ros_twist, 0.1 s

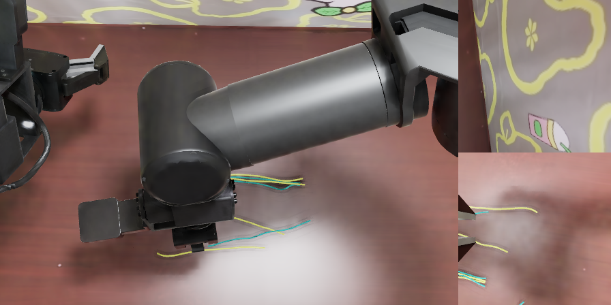R 240 46 101, 2 0 -100, 99 16 2, 18. L 462 223 218, 81 -12 -58, -15 -99 0, 107. Camera 135 3 842, 27 0 -96, 2 -100 1

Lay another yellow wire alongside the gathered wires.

right_twist: {linear: {x: -0.048, y: 0.012, z: -0.126}, angular: {x: 0.00, y: 0.00, z: 0.00}}
right_gripper: {position: 0.018}
left_twist: {linear: {x: 0.000, y: 0.000, z: 0.000}, angular: {x: 0.00, y: 0.00, z: 0.00}}
left_gripper: {position: 0.107}
